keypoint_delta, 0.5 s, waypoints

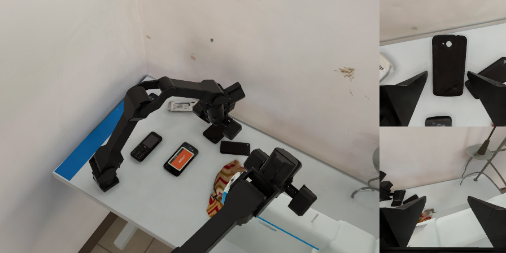R 260 848 437, 58 61 54, 68 0 -73, 86. L 108 1110 770, 14 98 14, 73 0 -68, 81. Camera 1133, 0 82 57, 100 0 0

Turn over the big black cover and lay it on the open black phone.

R396532537428431544476440611 L500509500487500513515500487
